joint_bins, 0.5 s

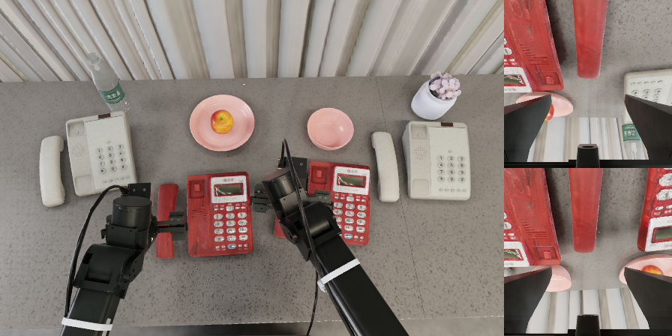R joints 29 101 92 -52 16 29, 406 -74 147, 54 -2 -84, 6 100 2, 83. L joints -8 78 70 -51 -5 -10, 337 226 145, 54 5 -84, -9 100 -1, 83. Camera 152 5 892, 39 1 -92, 4 -100 1

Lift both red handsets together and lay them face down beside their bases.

128 128 129 127 128 128 255 128 128 129 127 128 128 255
